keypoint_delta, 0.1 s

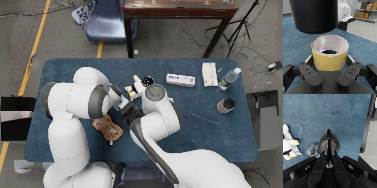R 42 874 229, 1 100 0, 8 0 -100, 7. L -16 1085 243, 67 42 -61, -67 0 -74, 79. Camera 1112, -1 93 38, 100 1 0

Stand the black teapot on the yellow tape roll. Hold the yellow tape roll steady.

R469513492498500493501500507 L500500500527500530473500470
